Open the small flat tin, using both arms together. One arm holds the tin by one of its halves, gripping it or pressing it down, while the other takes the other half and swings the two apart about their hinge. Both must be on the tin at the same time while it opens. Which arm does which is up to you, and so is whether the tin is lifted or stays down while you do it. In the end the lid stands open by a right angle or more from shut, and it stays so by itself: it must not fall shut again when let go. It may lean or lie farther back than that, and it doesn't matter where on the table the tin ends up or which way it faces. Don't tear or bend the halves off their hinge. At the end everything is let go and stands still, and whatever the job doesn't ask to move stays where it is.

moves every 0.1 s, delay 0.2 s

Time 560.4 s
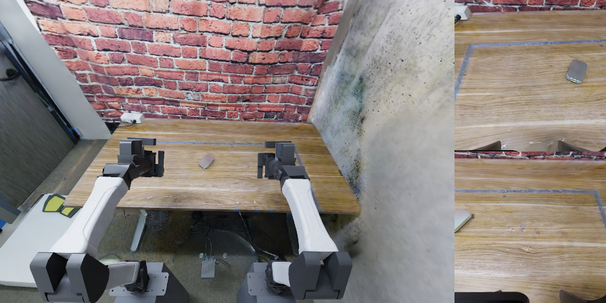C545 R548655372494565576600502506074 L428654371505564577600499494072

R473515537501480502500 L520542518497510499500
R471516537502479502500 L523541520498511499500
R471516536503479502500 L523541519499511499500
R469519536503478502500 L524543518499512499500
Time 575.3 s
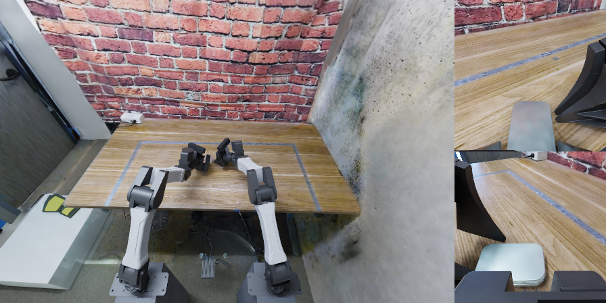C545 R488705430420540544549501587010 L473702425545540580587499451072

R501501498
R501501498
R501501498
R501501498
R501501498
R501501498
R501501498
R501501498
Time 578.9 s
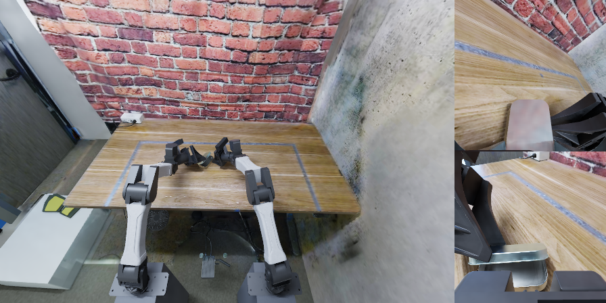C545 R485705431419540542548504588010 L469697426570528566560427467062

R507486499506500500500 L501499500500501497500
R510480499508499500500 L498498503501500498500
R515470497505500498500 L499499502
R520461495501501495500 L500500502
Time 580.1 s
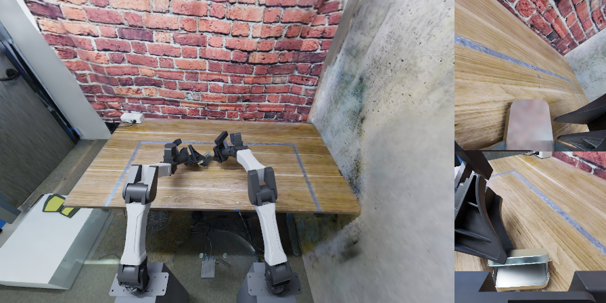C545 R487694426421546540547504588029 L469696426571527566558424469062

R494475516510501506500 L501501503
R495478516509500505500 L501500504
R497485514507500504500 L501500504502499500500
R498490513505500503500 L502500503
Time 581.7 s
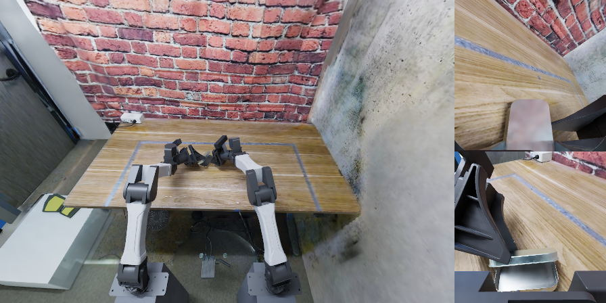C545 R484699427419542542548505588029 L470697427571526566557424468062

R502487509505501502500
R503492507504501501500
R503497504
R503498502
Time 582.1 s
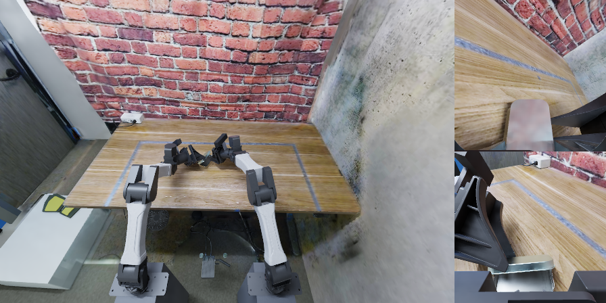C545 R483695429419539543548503588029 L470697427571526566557424468062

R503498502
R503498502
R504499502
R504499502
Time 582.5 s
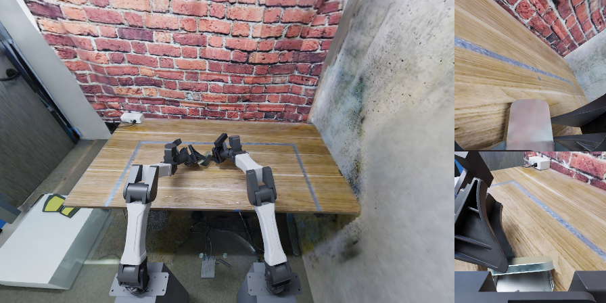C545 R483695429419539544548503588029 L470697427570526566558425469062

R504498502
R503498502
R503499502
R503499502
R503499502
R498500506
R493501510502501501500
R493507510
R493513506
R495519502
R497521501499501499500
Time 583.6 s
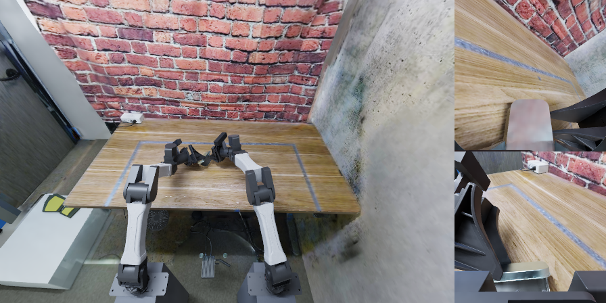C545 R482696431418537544548502588029 L470697427570526566558425469062

R498521501
R499521501498502498500
R497523501497502498500
R496526500496502498500
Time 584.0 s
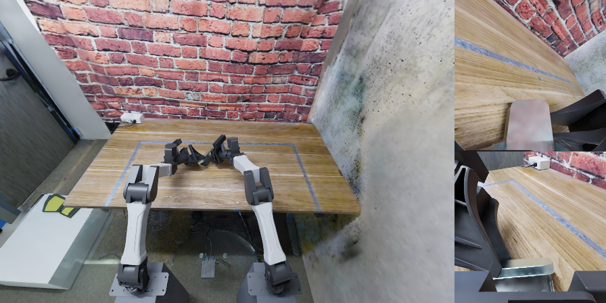C545 R481700432418537544548502588028 L470697427570526567558425469062

R495527500495502499500
R495527500495502499500
R495515501497502500500
R495504502498501500500
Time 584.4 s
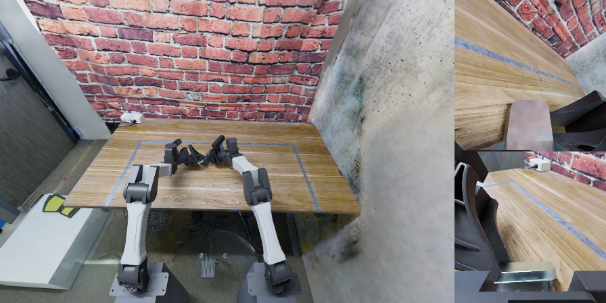C545 R478701433417535544547501588028 L469697428569526568558425470062

R497504500
R498504500
R500506498497502498500
R501507498497502498500
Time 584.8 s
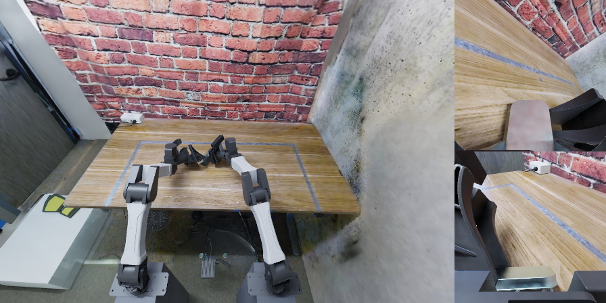C545 R477701434417534544547501588028 L469697428569526567558425470062

R501507498497502498500
R501507498497502498500
R501507498497502498500
R501507498497501498500
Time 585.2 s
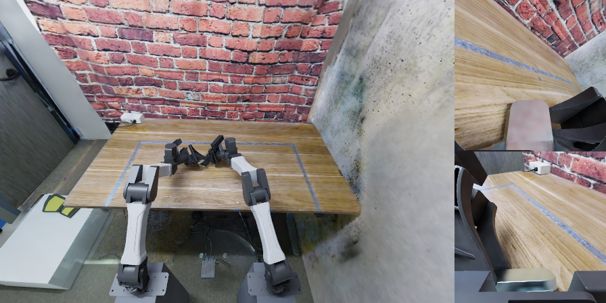C545 R477701434417534544547501588028 L470697427570526567558425469062

R501507498497501499500
R501505498
R501505499
R501505499
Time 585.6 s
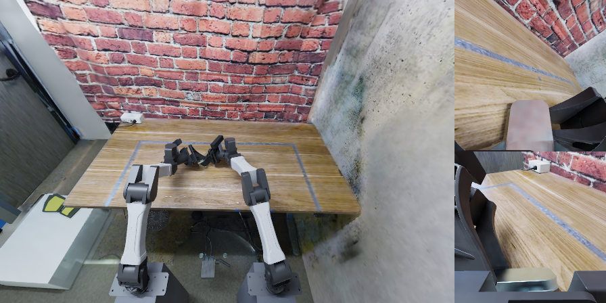C545 R477701434417534545548501588028 L470697427570526567558425469062

R501505499
R501505499
R501505499
R501505499
R501505498
R501504498
R501504498
R501504498
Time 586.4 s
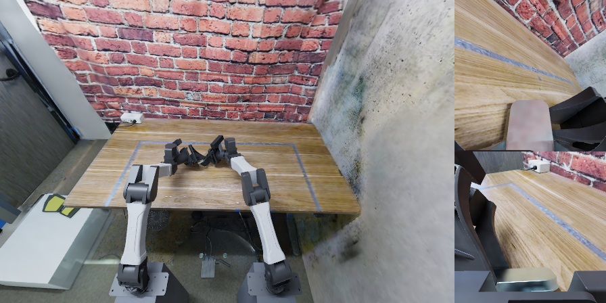C545 R477701434417535545548502588028 L470697427570526567558425469062

R502515495495501498500
R504527492492501497500
R505535489490501496500 L499500500500500501514
R506543486487502495500 L498500500500501501512
R507543486487502495500 L498500500499501500509
R507543486487502495500 L498500500
R507542486488502495500 L498500499
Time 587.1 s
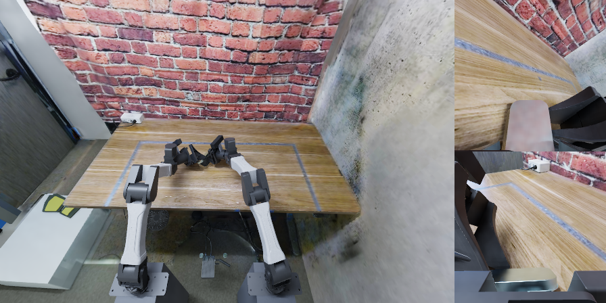C545 R477701434418535545548502588028 L470697427570526567558425468075

R507542486488502496500 L498499499
R506543486488502496500 L499498497500500505500
R507542486488502495500 L499496496502500509500
R507542486488502495500 L498494494504499512500
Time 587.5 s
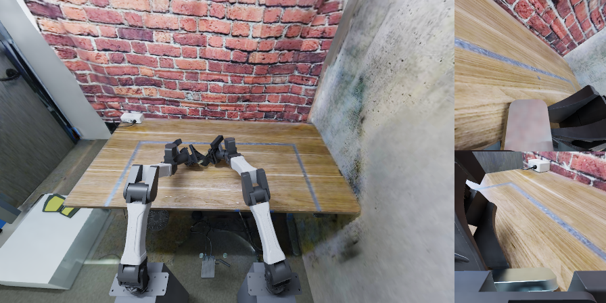C545 R477701434418535544548502588028 L470697427571527566559426467074

R507542486488502496500 L497489494506498514500
R507542486488502496500 L497489493509497518500
R507542486488502495500 L497489495512498522500
R507542486488502495500 L496491496513498524500
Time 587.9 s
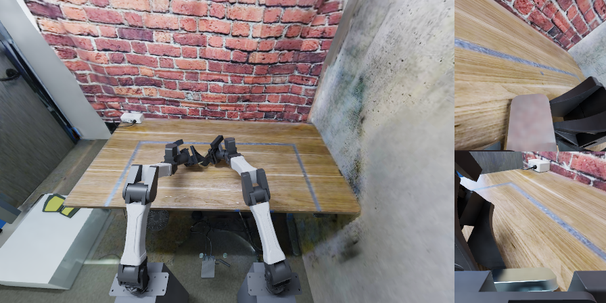C545 R477701434418535545548502588028 L469698425568531566565434463074

R507542486488502496500 L494494496514498526500
R506542486488501496500 L492496496514497526500
R506542486488501496500 L491496496514497527500
R507542486488502496500 L491493498513497523500
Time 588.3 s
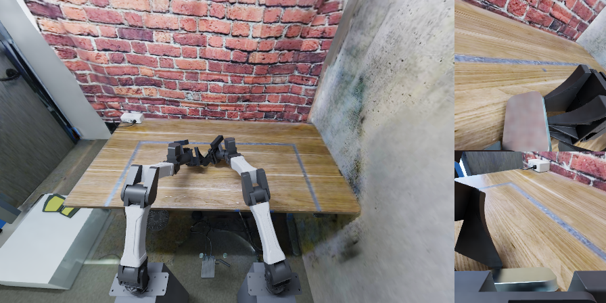C545 R477701434418535545548502588028 L470697423562536569577455455074

R507542486488502496500 L491490500512497520500
R507542486488501496500 L491488501511497517500
R507542486488502496500 L491487502511496515500
R507542485488502496500 L492486500513496518500
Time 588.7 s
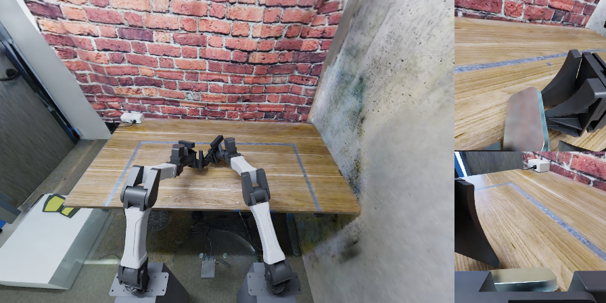C545 R477701434418535545548502588028 L470698423555540573583476450074

R507542486488502496500 L493485500516497520500
R507543486487502496500 L490490506511498516500
R507542486488501496500 L485494513507499510500
R507543485488501496500 L479489517504498505500
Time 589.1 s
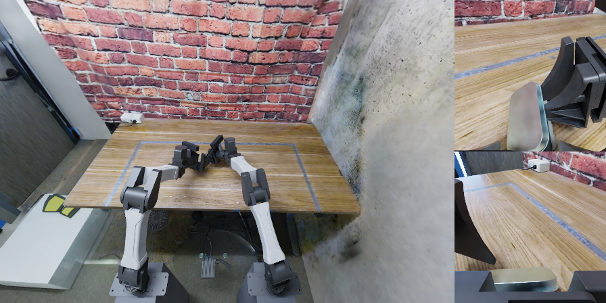C545 R477701434418535545548502588028 L470700421550543575585494448074

R507542485488501496500 L476486519503497503500
R507543486487502496500 L472491518501497502500
R507542486488502496500 L473498514498498502500
R507542486488502496500 L476504511497499502500
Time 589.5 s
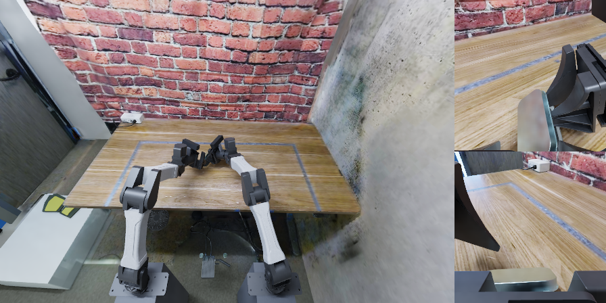C545 R477701434418535545548502588028 L465695426547540579586500449074

R507542485488501496500 L477508510496500502500
R507542486487501496500 L479513510496500501500
R507543486487502496500 L479517509495500501500
R507542486488502496500 L480519508495500501500
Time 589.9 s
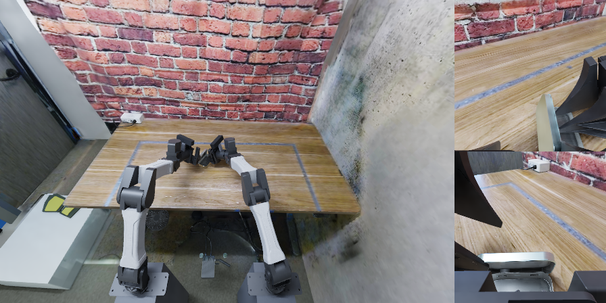C545 R477701434418535545548502588028 L458692430546539580586501449074

R507542485487501495500 L482518507495500501500
R505534488490501496500 L485516505496500501500
R504526491492501497500 L489514503496500500500
R504525491493501497500 L492513502496500500500
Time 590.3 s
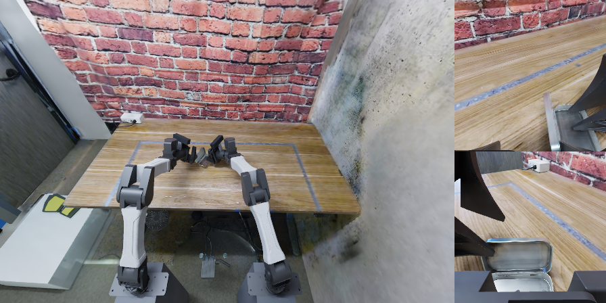C545 R477701434418535545548502588028 L453694433546540579586501450074

R503519493494501498500 L495510503497500500500
R503515494496500498500 L496509503
R502511495497500499500 L496508503498499499500
R502508496 L496508503
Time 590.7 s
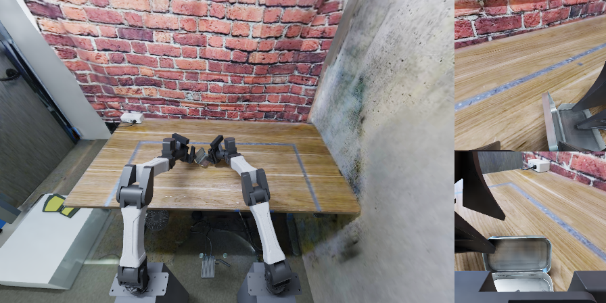C545 R477701434418535545548502588028 L453694433546540579586500449074

R502506497498500499500 L496508503
R501503497499500500500 L496508504499499499500
R501500498 L496507504
R501497499500500500500 L497507505
R501497499 L497507505499498498500
R500497499 L497507505
R501497499 L497506505
R501497499 L497506505
R501497499 L496506505
R500497499 L496506505
R501497499 L497506505
R501497499 L497506505
R501497499 L496506505
R501497499 L497506505
R500497499 L497506505
R500497499 L497506505
R501497499 L497506505
R501497499 L497506505
R500498499 L497505504
R500498499 L496502504
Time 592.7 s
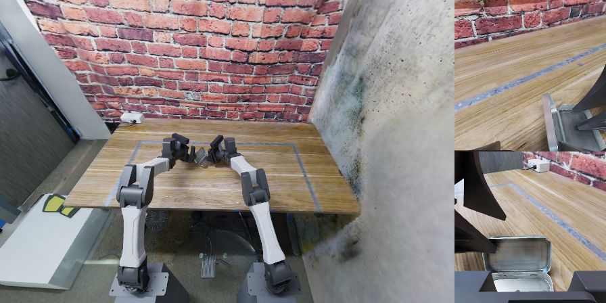C545 R477701434418535545548502588028 L453695433546541579586499450074

R501497499 L496497504
R501498499 L497495504
R501497499 L498495504
R501497499 L498496503
